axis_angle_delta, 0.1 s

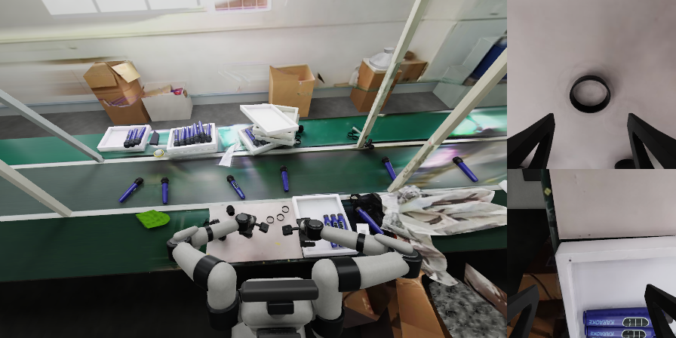R 311 -182 156, 2 -2 -100, 100 0 2, 89. L 396 92 59, -1 1 -100, -95 30 1, 62. Camera -103 46 1193, 64 0 -77, -3 -100 -3

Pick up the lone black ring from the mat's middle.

right position: 0.2 0.0 0.1; gripper: 8.9
left position: 0.0 -0.3 -0.1; rotation: -0.47 -0.70 -0.54 0.5; gripper: 6.3
